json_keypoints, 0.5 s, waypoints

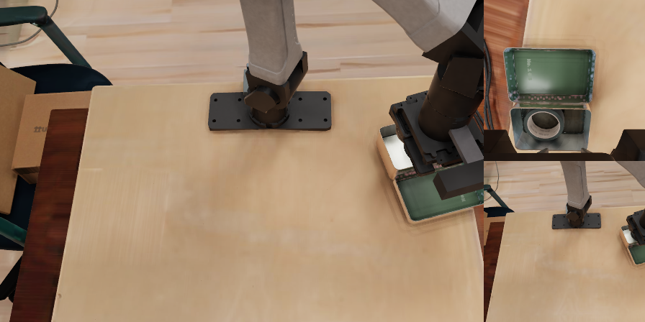R 73 209 78, 0 1 -100, 30 -96 -1, 39. Camera 446 43 745, -43 -10 -90, -5 99 -9
{"arm": {"points": [73.0, 207.6, 198.4, 64.7, 236.9, 78.7, 82.1, 180.7, 78.2]}}

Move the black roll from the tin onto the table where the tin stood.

{"arm": {"points": [67.9, 213.1, 148.2, 58.5, 240.2, 28.1, 75.3, 184.3, 28.4]}}
